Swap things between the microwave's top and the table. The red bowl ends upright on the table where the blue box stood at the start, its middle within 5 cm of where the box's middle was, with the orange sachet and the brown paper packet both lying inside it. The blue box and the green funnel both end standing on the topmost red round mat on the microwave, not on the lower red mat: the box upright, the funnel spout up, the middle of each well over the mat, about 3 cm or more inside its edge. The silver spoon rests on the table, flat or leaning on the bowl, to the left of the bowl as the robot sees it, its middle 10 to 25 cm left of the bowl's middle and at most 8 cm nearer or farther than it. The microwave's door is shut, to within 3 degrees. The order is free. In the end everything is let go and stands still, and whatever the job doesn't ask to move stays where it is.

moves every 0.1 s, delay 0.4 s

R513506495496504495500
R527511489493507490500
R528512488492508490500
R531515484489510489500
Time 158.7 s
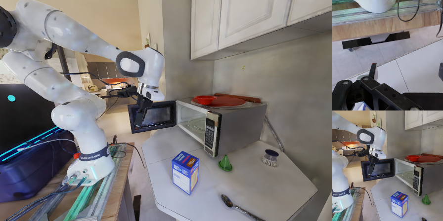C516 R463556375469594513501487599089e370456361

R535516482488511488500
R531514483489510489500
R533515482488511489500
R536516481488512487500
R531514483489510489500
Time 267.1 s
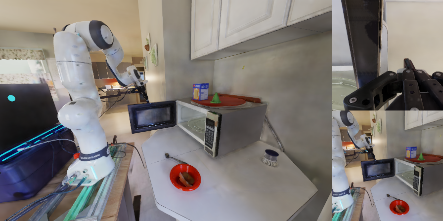C516 R455552507534593515462499592000e412450387

R515500431498500494500
R517500430498500494500
R518501431499500495500
R518502433499499496500
R519503434499499497500
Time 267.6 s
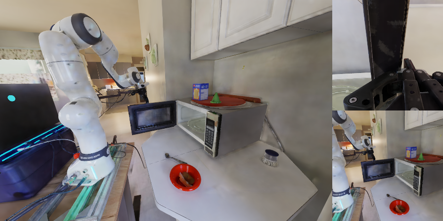C516 R457556495530594516462496593000e401449382

R520503436
R521503438
R522504440
R523504441
R523505443
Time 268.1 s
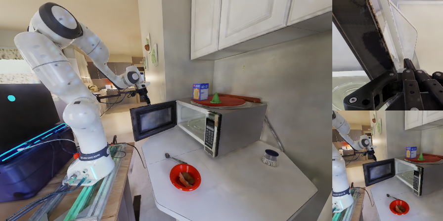C516 R464555476533593515462498593000e389449372

R524505445
R525505447
R525505449
R528505451
R530505452
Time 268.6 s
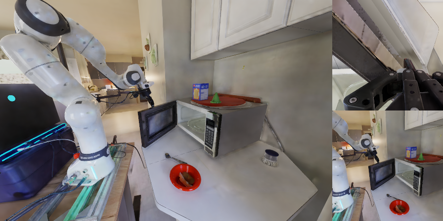C516 R474555459534593515463499593000e384450365

R532505453
R534505454
R535505456
R535506458
R537507461
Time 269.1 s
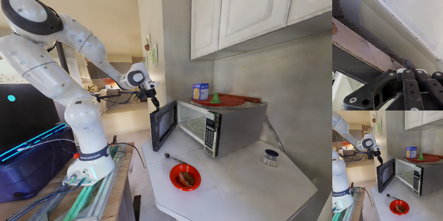C516 R486555445534593515463498593000e383450362

R539508464
R541507467
R544506471
R546505473
R547505474
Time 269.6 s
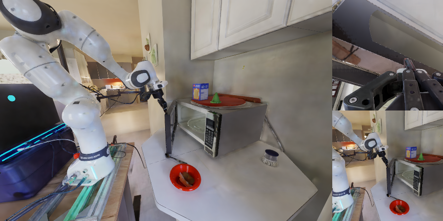C516 R500554432534593516463498593000e387450362

R548506477
R549506479
R547506481
R548506484
R549505486
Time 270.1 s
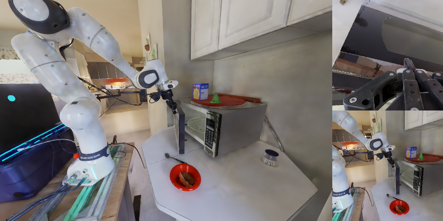C516 R515554422535592516463498593000e396448365

R541505490
R541505492
R539505494
R536504495
R532504499
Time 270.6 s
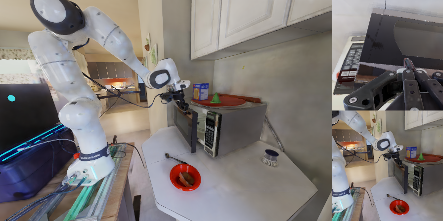C516 R532555416535593515463499593000e410447368

R526504502
R520503504
R516501503
R517499504
R518499504
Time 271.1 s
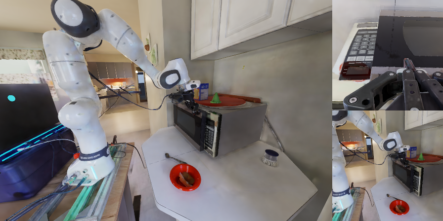C516 R545556415535593514463500593000e420448371

R519499505
R520499505
R520499505
R519499505
R516499504
